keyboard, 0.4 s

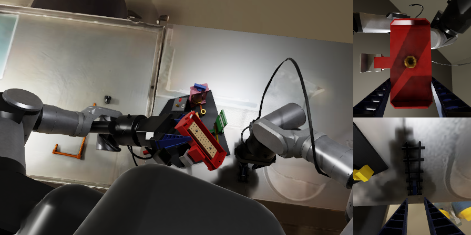R 243 912 58, -4 97 -24, 99 0 -14, 32. L 42 631 127, 88 -46 -14, 43 61 67, 70. Camera 973, 0 97 25, 100 0 0

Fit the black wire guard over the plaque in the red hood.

R> a2 f25 s6 k1 x7 L> x40
